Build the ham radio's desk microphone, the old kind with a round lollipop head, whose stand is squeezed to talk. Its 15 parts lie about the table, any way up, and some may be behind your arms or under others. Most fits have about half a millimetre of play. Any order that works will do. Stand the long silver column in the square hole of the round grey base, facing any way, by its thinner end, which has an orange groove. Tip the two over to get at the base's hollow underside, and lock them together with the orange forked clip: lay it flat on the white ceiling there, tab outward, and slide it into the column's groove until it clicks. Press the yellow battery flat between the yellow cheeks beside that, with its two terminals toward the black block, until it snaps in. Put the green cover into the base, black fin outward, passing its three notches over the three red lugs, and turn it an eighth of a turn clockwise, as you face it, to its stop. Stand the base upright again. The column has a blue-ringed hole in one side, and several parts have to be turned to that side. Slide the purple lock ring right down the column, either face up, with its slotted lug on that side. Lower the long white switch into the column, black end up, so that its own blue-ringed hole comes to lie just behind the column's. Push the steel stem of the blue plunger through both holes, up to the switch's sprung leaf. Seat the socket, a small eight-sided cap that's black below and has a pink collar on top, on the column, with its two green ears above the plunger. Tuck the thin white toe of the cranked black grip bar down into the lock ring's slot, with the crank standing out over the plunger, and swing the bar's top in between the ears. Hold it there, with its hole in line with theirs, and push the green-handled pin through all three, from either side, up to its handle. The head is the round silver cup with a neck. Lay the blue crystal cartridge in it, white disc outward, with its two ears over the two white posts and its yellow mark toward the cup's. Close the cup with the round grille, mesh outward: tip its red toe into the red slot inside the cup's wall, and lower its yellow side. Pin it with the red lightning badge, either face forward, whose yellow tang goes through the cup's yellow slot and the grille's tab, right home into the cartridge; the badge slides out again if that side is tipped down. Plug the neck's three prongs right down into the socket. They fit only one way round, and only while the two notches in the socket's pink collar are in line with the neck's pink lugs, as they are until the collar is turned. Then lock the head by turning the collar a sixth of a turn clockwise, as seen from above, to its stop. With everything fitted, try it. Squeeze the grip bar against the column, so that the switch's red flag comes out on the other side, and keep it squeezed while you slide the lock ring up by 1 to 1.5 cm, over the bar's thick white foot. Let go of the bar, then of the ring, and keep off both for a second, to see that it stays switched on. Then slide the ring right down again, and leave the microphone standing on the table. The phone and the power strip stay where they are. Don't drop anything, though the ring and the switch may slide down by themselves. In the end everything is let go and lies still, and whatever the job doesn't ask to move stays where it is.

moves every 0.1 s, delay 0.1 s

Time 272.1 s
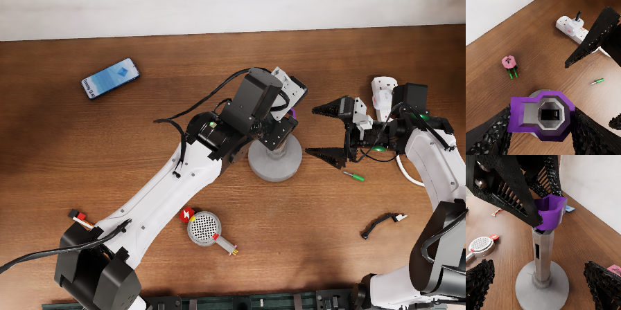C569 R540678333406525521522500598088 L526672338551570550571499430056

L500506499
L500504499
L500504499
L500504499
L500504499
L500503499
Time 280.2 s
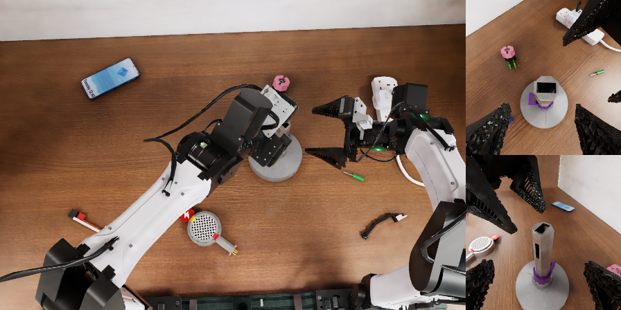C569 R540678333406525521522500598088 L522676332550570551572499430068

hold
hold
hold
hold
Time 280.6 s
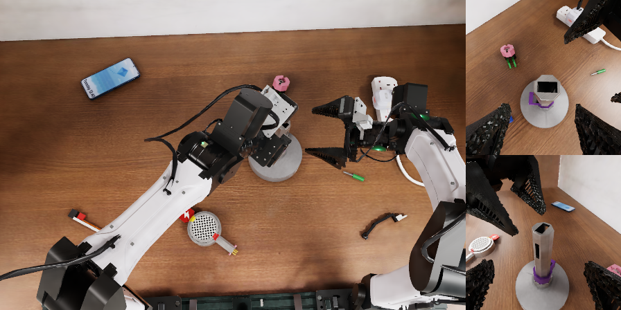C569 R540678333406525521522500598088 L522677332550570551572499430068

L486500496496494500500
L471500493491489499500
L470498493492488498500
L468490492493486495500
L465485489493484494500
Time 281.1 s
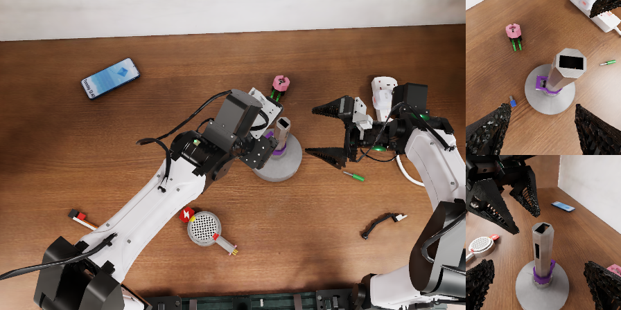C569 R540678333406525521522500598088 L514682331543577547578495437068

L470486489494486495500
L469488490494485494500
L466493488492484495500
L469493489493486495500
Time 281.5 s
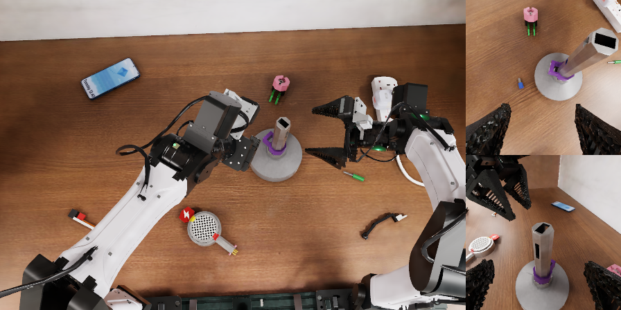C569 R540678333406525521522500598088 L503682328537580546586489450068

L470492490494485495500
L467493488493484495500
L471494488494486495500
L470494489494486495487
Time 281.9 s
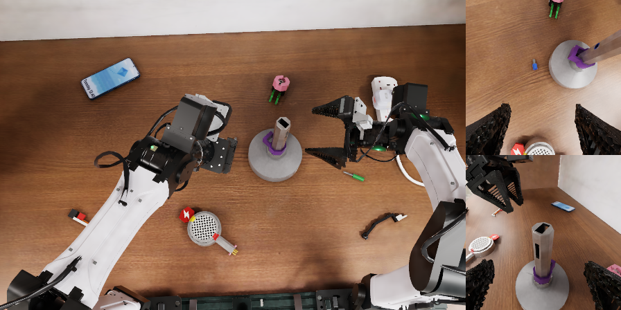C569 R540678333406525521522500598088 L492684325531585543593483466068

L468496487492485495487
L472495489493487495493
L471495489494486495500
L469496488493485495500
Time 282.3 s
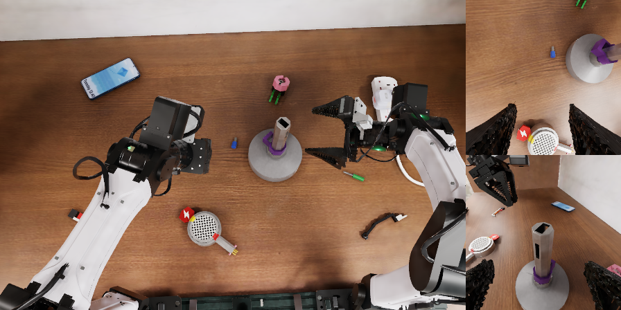C569 R540678333406525521522500598088 L481686323526588539596479482056

L473496488494487496500
L472497489494486496500
L469499488493485496500
L472498489494487496500
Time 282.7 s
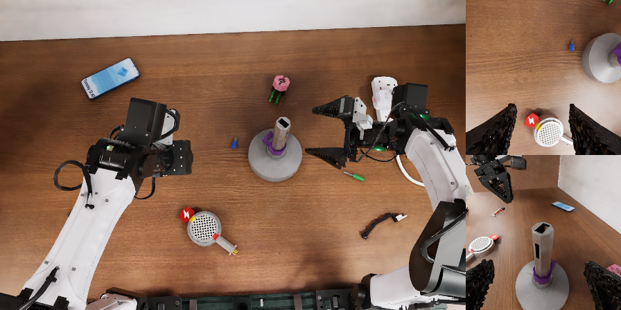C569 R540678333406525521522500598088 L470688319522592533597476500056

L472499489494487496500
L471502488492486496500
L474502489493487497500
L472500493494487497500
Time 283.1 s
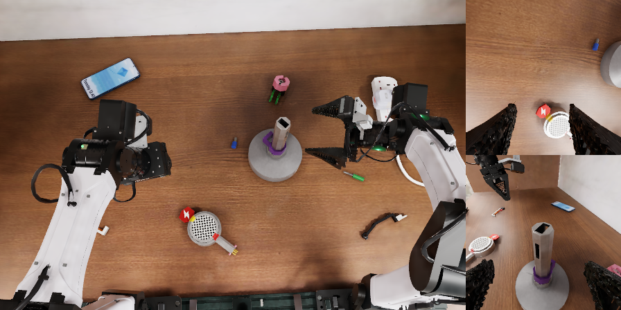C569 R540678333406525521522500598088 L459691316520594527595475517056

L467499495493485497500
L473498497494488497500
L473499498495488498500
L471498498495487498500
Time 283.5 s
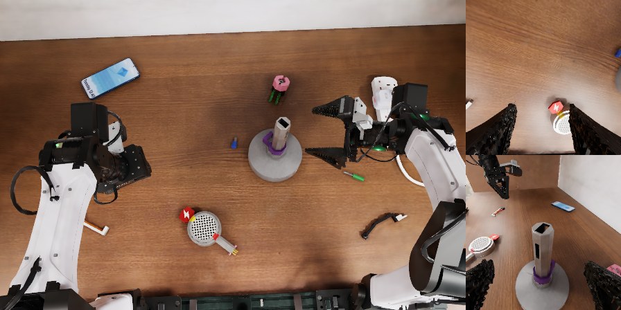C569 R540678333406525521522500598088 L448694313518596520591476534056

L472497498495488498500
L470499498494488498500
L467500497494487498500
L470499498496488499500
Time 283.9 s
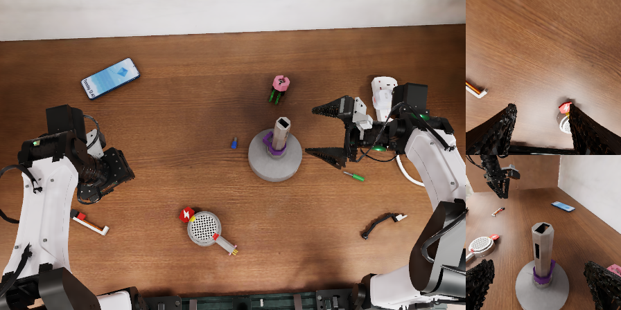C569 R540678333406525521522500598088 L436697309518598512582478552056

L469500498495488500500
L467501497493488500500
L469500498494489500500
L466502497494488501500
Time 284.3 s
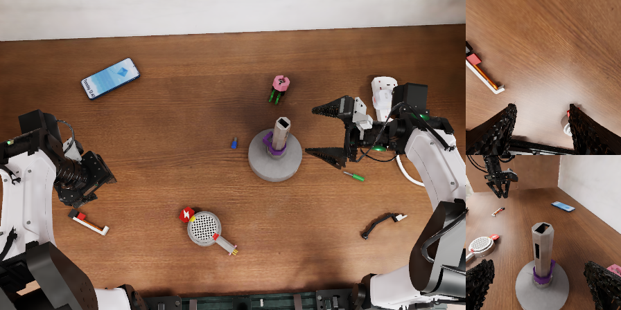C569 R540678333406525521522500598088 L428700306520598506574481564056

L463502495493487502500
L466501496493489502500
L464503495492488502500
L461504495492486502500
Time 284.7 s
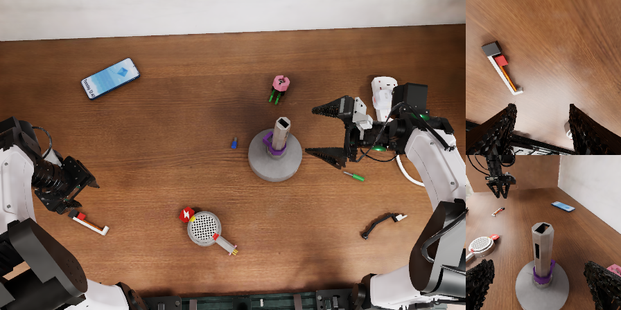C569 R540678333406525521522500598088 L418704303522598499565486575056

L464504496493487503500
L467505496492488503500
L471505497493489503500
L472505497494490503500
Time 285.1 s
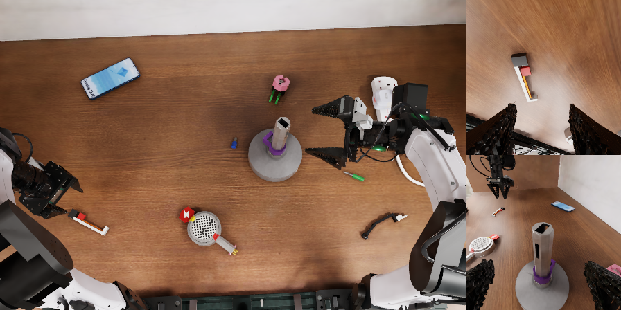C569 R540678333406525521522500598088 L408708301524597494555492583056

L475503497494491503500
L480500499495493503500
L486501500497495503500
L491502500498497503500
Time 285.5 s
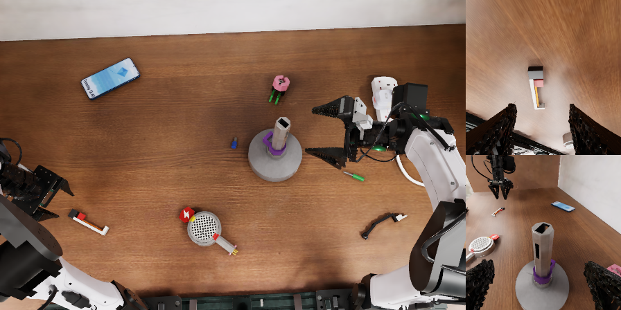C569 R540678333406525521522500598088 L402711299525596490548497588056

L494503501499498503500
L496505500499498503500
L497507498498498502500
L500508495497498501500
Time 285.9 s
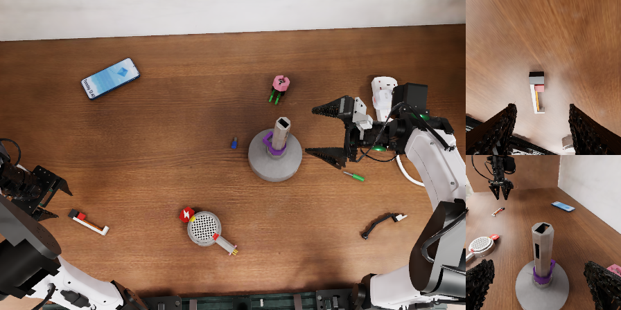C569 R540678333406525521522500598088 L401712300524597491547497588056

L500507495497498501500
L499504496497498501500
L498502497497498501500
L498501497498498502500
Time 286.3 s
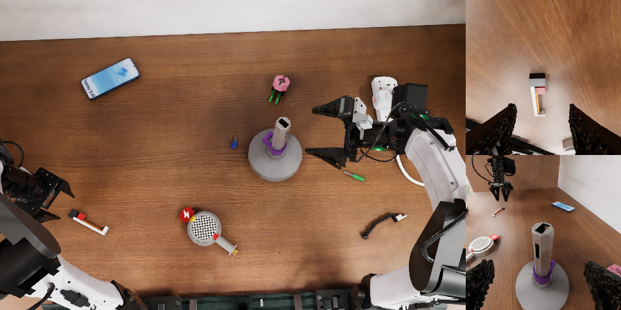C569 R540678333406525521522500598088 L402714299525596490546497589056

L498500498498498502500
L498500497498499502500
L498499498
L498499499
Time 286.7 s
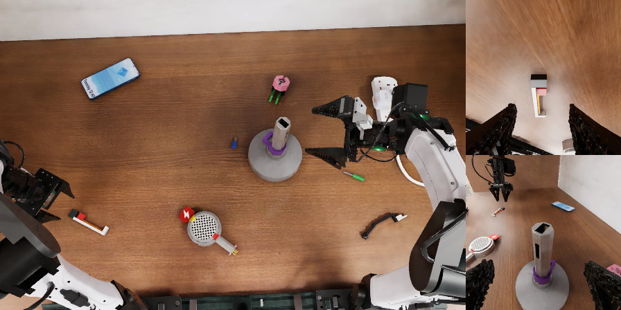C569 R540678333406526521522500598088 L401715299524596489546499589056

hold
hold
hold
hold
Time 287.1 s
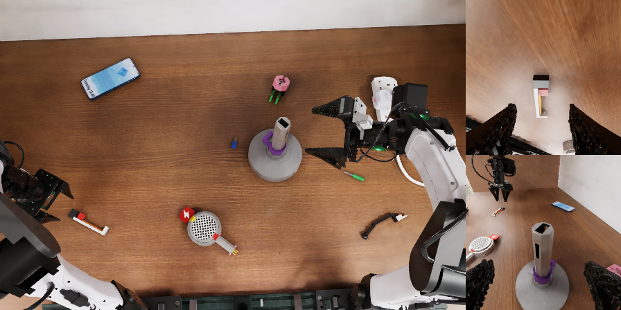C569 R540678333406526521522500598088 L401715298523597488545500589056

L502507499
L503515498
L505514496
L505514495499499498500
L504515496
